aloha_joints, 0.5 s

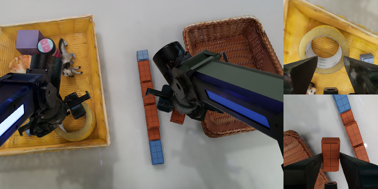R joints 15 122 67 -35 0 47, 327 -147 118, -2 0 -100, 50 87 -1, 31. L joints -20 135 81 -36 0 -32, 376 136 92, -2 1 -100, -25 97 1, 46. Camera 210 -22 802, 25 -6 -97, -24 -97 0
[-0.347, 2.360, 1.421, -0.628, 0.003, -0.550, 0.54, 0.267, 2.125, 1.168, -0.613, 0.007, 0.827, 0.37]

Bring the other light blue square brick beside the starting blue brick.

[-0.149, 2.364, 1.406, -0.607, 0.007, -0.462, 0.55, 0.447, 2.082, 1.058, -0.536, 0.016, 0.734, 0.00]
